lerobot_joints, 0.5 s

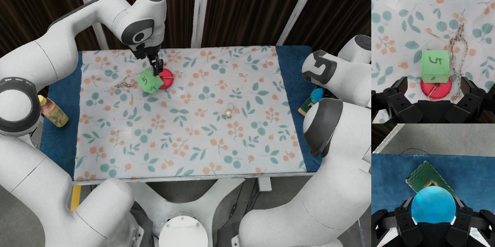R joints -14 23 -7 -116 3 138 13, 555 -469 100, -2 -1 -100, -99 -16 3, 60. L joints 57 61 -83 -105 65 95 142, 592 202 162, -9 12 -99, 77 64 0, 85. Camera -30 22 1121, 38 2 -92, 9 -100 2
{"right_j1.pos": -14.2, "right_j2.pos": 23.3, "right_j3.pos": -7.2, "right_j4.pos": -116.1, "right_j5.pos": 2.7, "right_j6.pos": 138.2, "right_j7.pos": 13.0, "right_grip.pos": 71, "left_j1.pos": 57.0, "left_j2.pos": 61.3, "left_j3.pos": -82.8, "left_j4.pos": -105.0, "left_j5.pos": 64.6, "left_j6.pos": 94.8, "left_j7.pos": 142.0, "left_grip.pos": 100}

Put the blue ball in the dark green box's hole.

{"right_j1.pos": -15.7, "right_j2.pos": 24.2, "right_j3.pos": -6.5, "right_j4.pos": -116.1, "right_j5.pos": 4.3, "right_j6.pos": 140.0, "right_j7.pos": 10.4, "right_grip.pos": 24, "left_j1.pos": 54.8, "left_j2.pos": 62.0, "left_j3.pos": -81.5, "left_j4.pos": -103.0, "left_j5.pos": 64.6, "left_j6.pos": 94.6, "left_j7.pos": 141.7, "left_grip.pos": 100}
